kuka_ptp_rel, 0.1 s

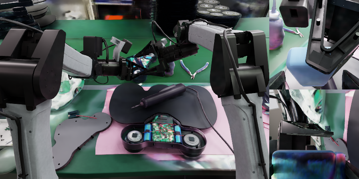R joints 9 138 123 -59 -68 26, 475 16 165, -4 93 -35, -12 -36 -93, 73. L joints -6 115 71 15 58 7, 473 27 149, 37 -89 -26, -85 -44 30, 66. Camera -116 13 541, 76 4 -64, 3 -100 -3

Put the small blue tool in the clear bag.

R: PTP_REL {A1 0.00, A2 0.01, A3 0.13, A4 -0.13, A5 0.00, A6 -0.01}
R: GRIP(56.5)
L: GRIP(65.6)
